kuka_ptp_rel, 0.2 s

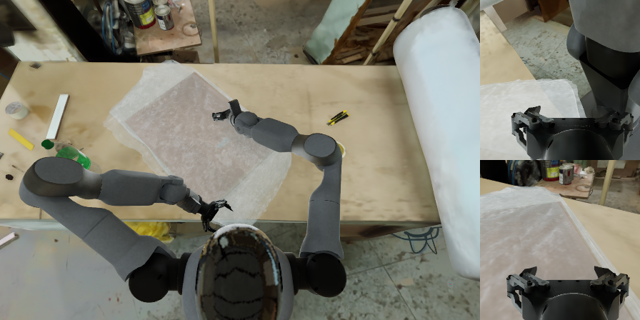R joints -156 -81 92 63 116 -12 18, 754 91 49, 69 40 -61, 50 -87 0, 102. L joints 120 43 -46 -132 -37 -14 21, 189 49 32, -25 -64 -72, -80 56 -22, 102. Camera 18 4 1076, 40 -1 -92, 1 -100 1

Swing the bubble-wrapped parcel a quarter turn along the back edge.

R: PTP_REL {A1 0.53, A2 1.70, A3 -0.08, A4 3.53, A5 -0.06, A6 0.90, A7 1.57}
L: PTP_REL {A1 3.36, A2 2.53, A3 -3.63, A4 1.34, A5 -3.58, A6 1.18, A7 -2.26}
L: GRIP(101.5)
